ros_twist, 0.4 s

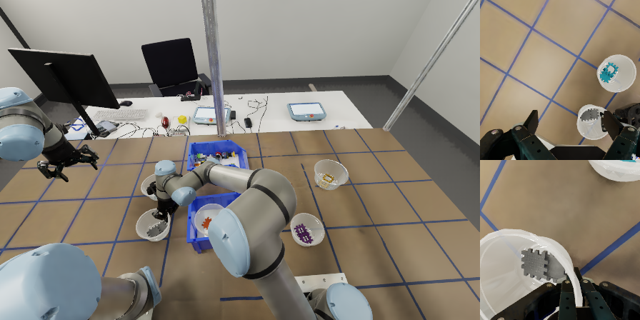R 389 252 38, -21 21 -96, 67 -68 -29, 7. L 425 472 348, 4 2 -100, 52 -85 0, 90. Camera -48 -67 901, 67 -4 -74, -6 -100 0

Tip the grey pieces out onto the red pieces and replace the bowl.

right_twist: {linear: {x: 0.000, y: 0.000, z: 0.061}, angular: {x: 0.00, y: 0.00, z: 0.00}}
right_gripper: {position: 0.007}
left_twist: {linear: {x: 0.000, y: 0.000, z: 0.000}, angular: {x: 0.00, y: 0.00, z: 0.00}}
left_gripper: {position: 0.090}
